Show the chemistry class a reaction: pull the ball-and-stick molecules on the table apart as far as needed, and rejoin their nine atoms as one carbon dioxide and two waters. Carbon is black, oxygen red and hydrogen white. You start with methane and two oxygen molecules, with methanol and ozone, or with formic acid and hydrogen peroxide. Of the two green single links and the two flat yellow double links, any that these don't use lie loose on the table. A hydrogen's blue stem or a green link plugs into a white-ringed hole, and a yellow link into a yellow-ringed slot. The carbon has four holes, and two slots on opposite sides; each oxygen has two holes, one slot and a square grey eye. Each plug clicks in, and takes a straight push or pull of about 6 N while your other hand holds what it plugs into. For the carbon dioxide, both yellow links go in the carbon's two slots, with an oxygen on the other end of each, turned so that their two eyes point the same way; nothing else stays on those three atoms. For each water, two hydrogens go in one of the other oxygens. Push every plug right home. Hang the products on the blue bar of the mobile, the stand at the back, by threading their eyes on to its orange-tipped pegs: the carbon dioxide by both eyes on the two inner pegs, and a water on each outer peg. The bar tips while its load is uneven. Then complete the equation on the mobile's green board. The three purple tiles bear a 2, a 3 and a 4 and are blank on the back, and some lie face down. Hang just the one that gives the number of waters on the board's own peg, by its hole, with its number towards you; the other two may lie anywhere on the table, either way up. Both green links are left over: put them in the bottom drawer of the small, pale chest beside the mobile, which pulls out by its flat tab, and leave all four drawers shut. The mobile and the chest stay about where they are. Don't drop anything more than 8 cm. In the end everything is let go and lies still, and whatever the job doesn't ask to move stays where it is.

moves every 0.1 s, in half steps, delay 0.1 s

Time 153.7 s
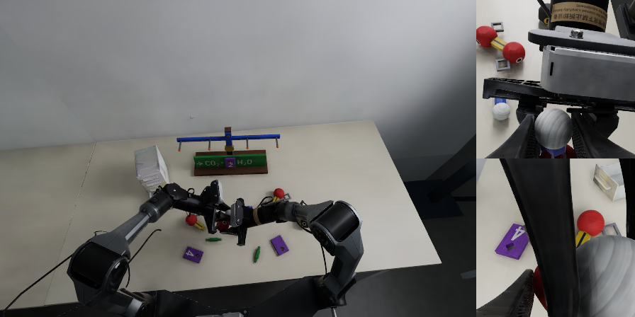C556 R479725327417555495496503600045 L486708329572569505516490402029

L498504496
L497506492498500502490
L496506494
L498504496
L498502498
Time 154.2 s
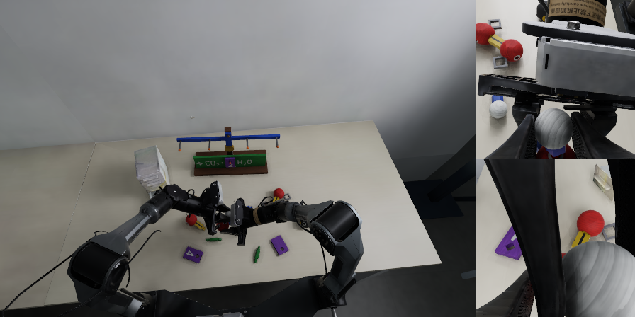C556 R479725327417555495496503600045 L486709328572569504516489402029

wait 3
L498500500498498500490
L498502500496498498490
L496504500
L496506500
L496508500
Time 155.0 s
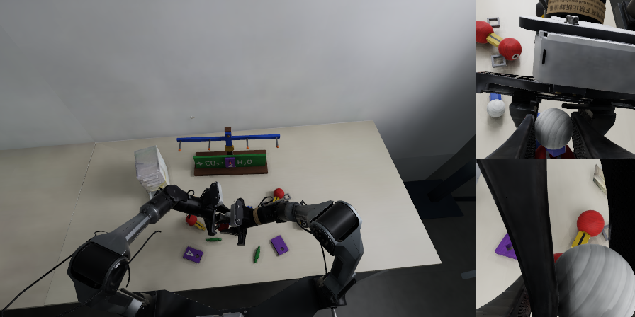C556 R479725327417555495496503600045 L485710328572569504516488402029

L496508500
L496508500
L496508500
L496508502
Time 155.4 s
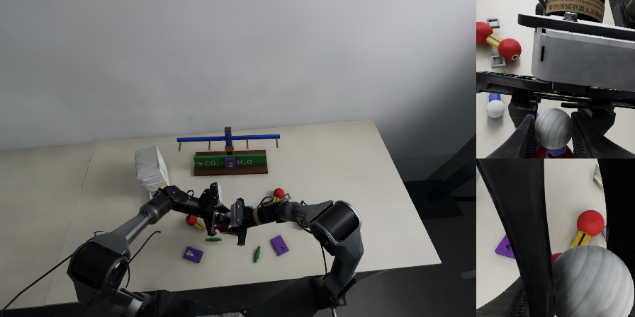C556 R479725327417555495496503600045 L485710327573569504516488402029

L496508502
L496508502
L496506500
L496506500
L496506500
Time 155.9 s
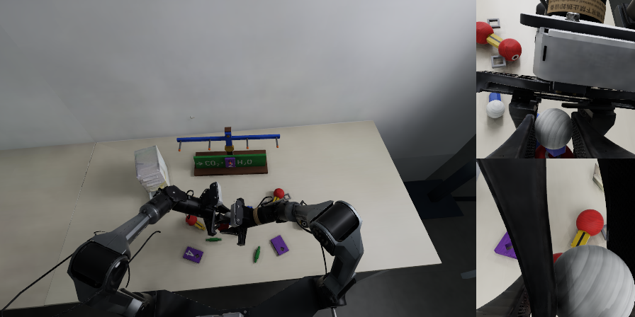C556 R479725327417556495496503600045 L485710328573568504517487402029

L496506500
L496504500
L496504500
L496504500
L498504500
L498504500
L498504500
L498504500
L498504500
L498504500
hold
L500498500
L502492502
L502492502502500498490
L502494504506502496490
L502494504506502496490
L500496504
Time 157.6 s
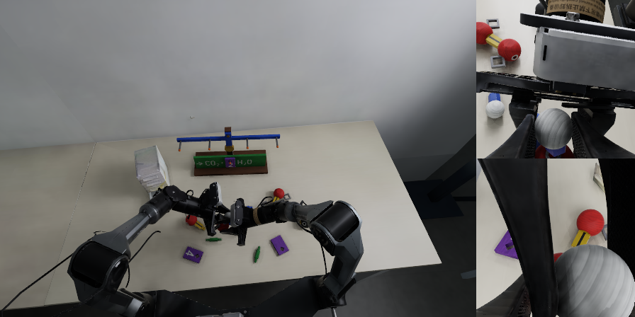C556 R479725327417556495496503600045 L485710327573568503515488402029

L502496504
L502496502
L502496502
L502496502
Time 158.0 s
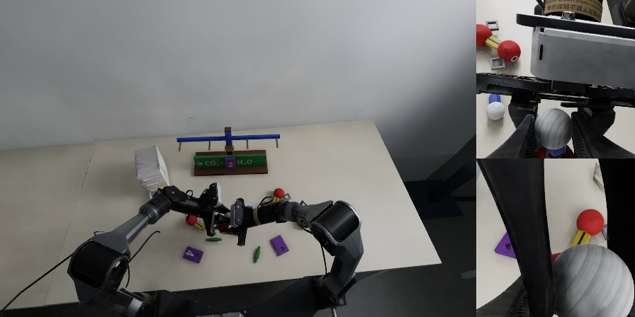C556 R479725327417556495496503600045 L485710327574567503515489402029

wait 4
L502496500
L502494502
L502494502498500502490
L502494504498500504490
L500496506
L500498506
R502502502 L504496504
R502504502 L506490504
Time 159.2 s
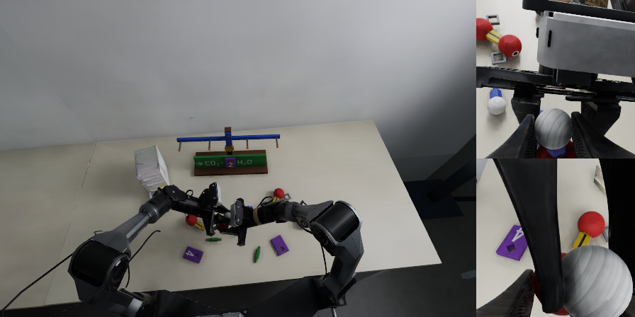C556 R478724327417555495496503600045 L484712328572569503515489402029

R502504502 L508488505
R502504502 L508486505
R502504502 L508486505
R502504502 L506488504
L506488502
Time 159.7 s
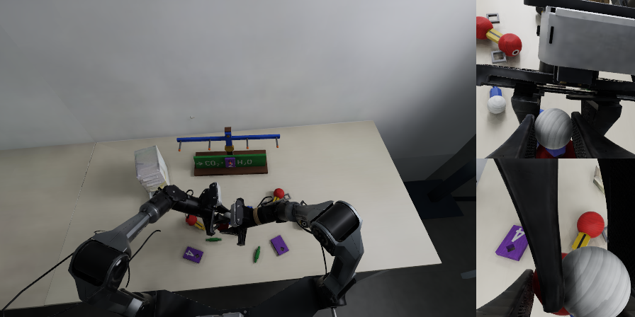C556 R478724327417555495496503600045 L484712328572570503515488402029

L506490500
L504492500
R500504498 L502494500
R500504498 L502496500
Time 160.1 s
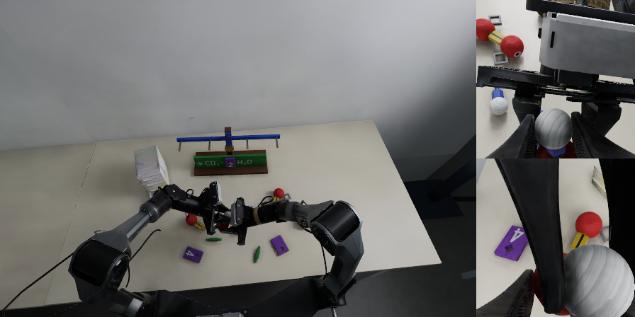C556 R479724328416555495496503600045 L485711329572569503516488402029

L502496500
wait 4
L500502496502500502490
L498506494504502502490
L496510494
L494514494
R498490504500500504490 L487530489500502506490
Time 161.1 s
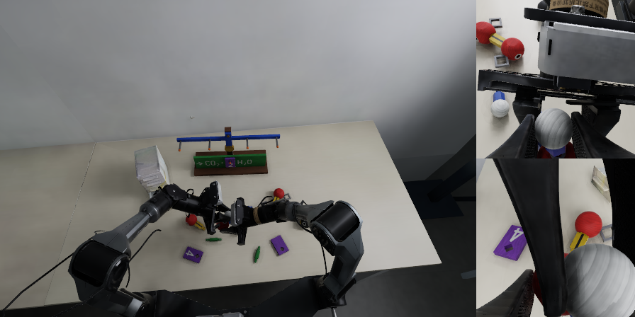C556 R479724328417555496496503600045 L485711329572569504515490402029

R493478508501500508490 L483542487495500508490
R489460511503500514490 L475556482493502513490
R483442515505502518490 L468568475489504517490
R481428519506502523490 L462580471487504519490
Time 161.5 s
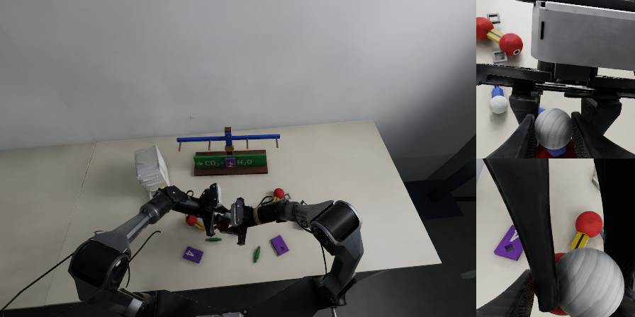C556 R479724328416555495496503600045 L484713328571570504514491401029

R480414523508502527490 L460584467484506521490
R480416523508502527490 L460582467484504521490
R480418523508502527490 L462578469484502521490
R485438515506500521490 L472560474485502515490
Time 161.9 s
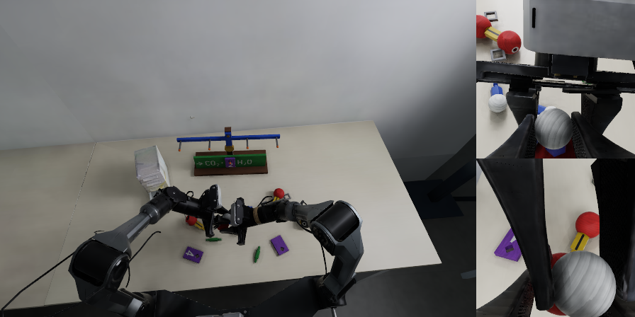C556 R479724328416555495496503600045 L484713328571570504513492401029

R489452511505500514490 L480546478487500511490
R491462509505500512490 L483538483489500507490
R491470507503500510490 L485532485492498505490
R494476506504500506490 L489526489492498505490
R496482504502500506490 L491524489492498503490
R496486504502498504490 L493518491494498504490
R498492502 L494514494494496502490
R498496500500500502490 L496510496496496500490
R500502498500498500490 L500506496
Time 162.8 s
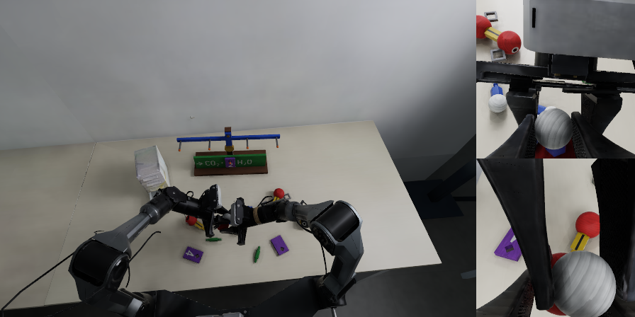C556 R479724328416555495496503600045 L484713328571570504513492401029

L500504498
L500504498
L498504498
L498504498
L498504498
L498504498
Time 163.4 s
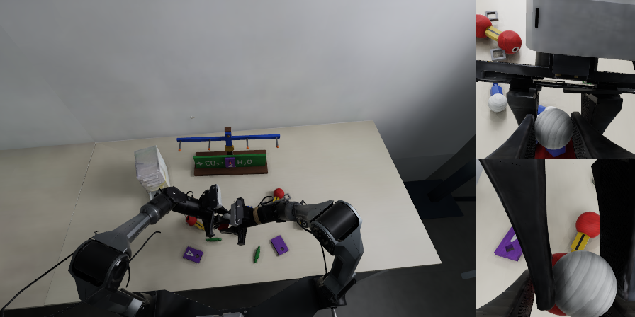C556 R479724328416555495496503600045 L484713328571570504514492401029

hold
hold
hold
hold
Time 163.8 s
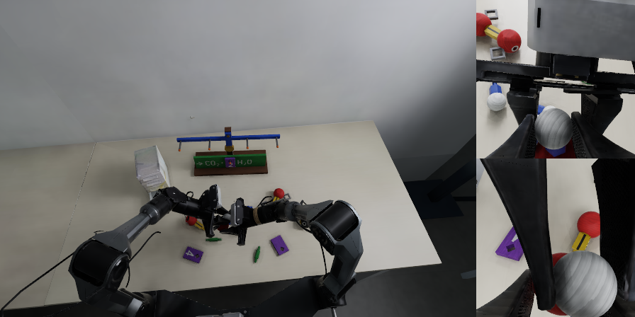C556 R478724327416555494495503600045 L484714328571570504514491401029

R500500502 L500500500500500500516
R500500500 L500500500500500500516
R500498500 L492492501500502500513
L486486499
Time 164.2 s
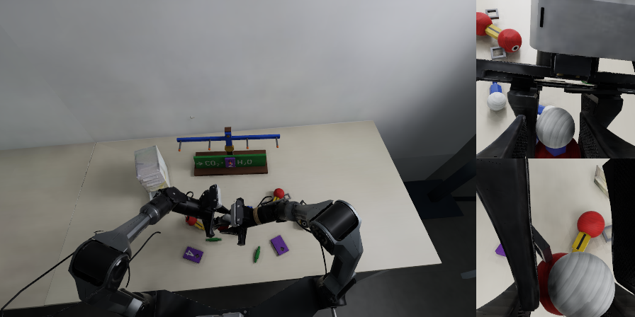C556 R479724327417555494495503600045 L484714328571570504515490402042

L472472498
L460460495
R500498504 L458458493
R501498508498504502490 L464462493
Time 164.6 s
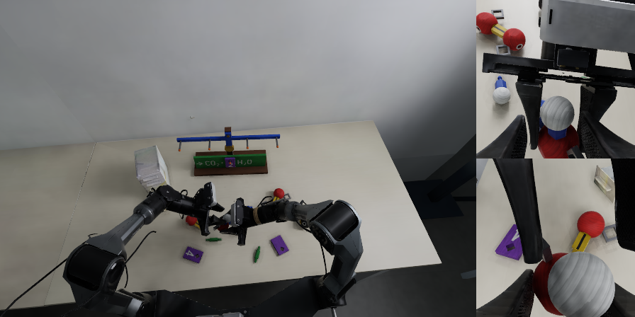C556 R479724327417555494495503600045 L479710328571570505516490402043

R513490537494512506490 L476476494
R523484562491518507490 L488486493
R520486556491518507490 L494492494
R524486556491518509490 L496494496
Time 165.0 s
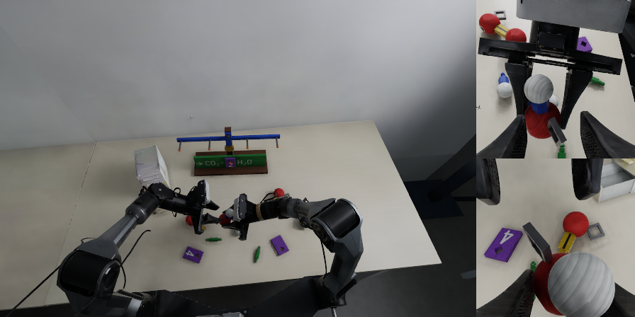C556 R481723335415552500503506600045 L476706328571570504516490402043

R529486560491518509490 L496494496
R535482573491522511490 L498496496
R540480575491524511490 L498496498
R544480574491524511490
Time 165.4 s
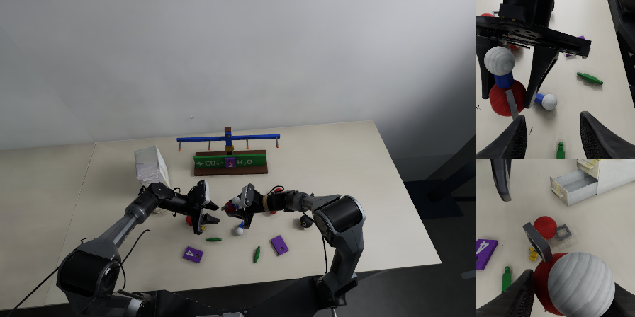C556 R486721344413548507513510599045 L476706327571570503515490402043

R547480570491522511490
R551480568491522513490
R553482566493522513490
R553482564493520513490
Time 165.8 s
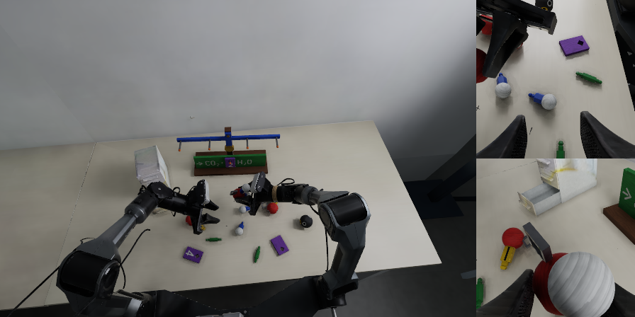C556 R494718356411543517526515595045 L475706327571570503514490401043

R558482561493520512490
R560480561493522513490
R562480557493520513490
R564482553495520514490
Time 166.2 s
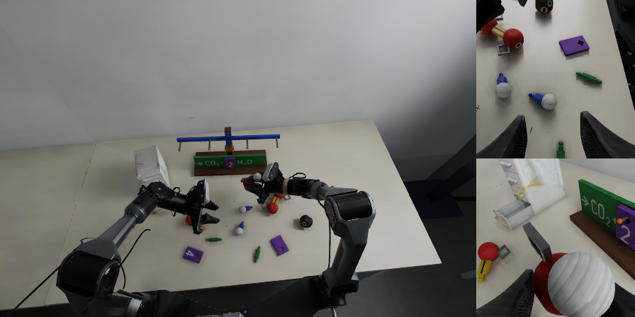C556 R506715367412537528538521590045 L475706327571570503514490401043

R566480551495520514490
R566482549495520512490
R571482548495520512490
R573482546495520512490
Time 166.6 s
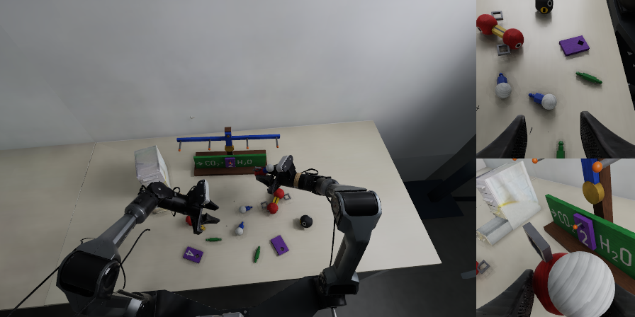C556 R516713375413532537546525585045 L475706327571570503514490401043

R567484539497518512490
R548488528497512510490
R536490523497508508490
R532490523497508508490
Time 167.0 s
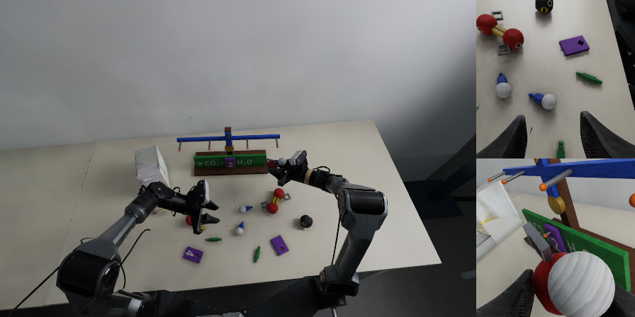C556 R527710382416528546553530579045 L475706327571570503514490401043

R530490522500506506490
R527492520500506504490
R521494516500504504490
R517496513
